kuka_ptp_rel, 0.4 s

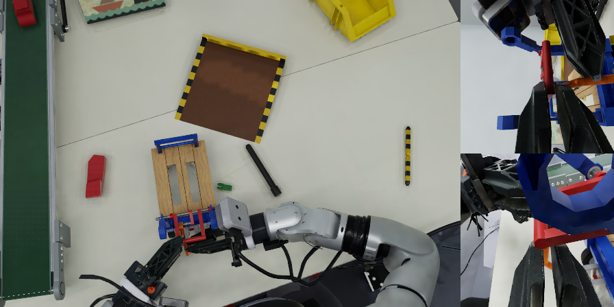R joints -38 -44 53 -13 59 9 25, 232 51 98, 12 98 -16, 96 -16 -24, 6. L joints 3 40 6 -19 45 -52 -11, 238 69 132, 54 -84 -1, -2 0 -100, 7. Camera 78 37 947, 32 -11 -94, -33 -94 0

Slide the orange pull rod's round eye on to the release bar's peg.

R: PTP_REL {A1 0.14, A2 -0.73, A3 -0.28, A4 -0.68, A5 0.40, A6 0.10, A7 0.03}
R: GRIP(0.0)
L: PTP_REL {A1 0.00, A2 0.00, A3 0.00, A4 0.00, A5 0.00, A6 -0.08, A7 0.00}
L: GRIP(0.0)
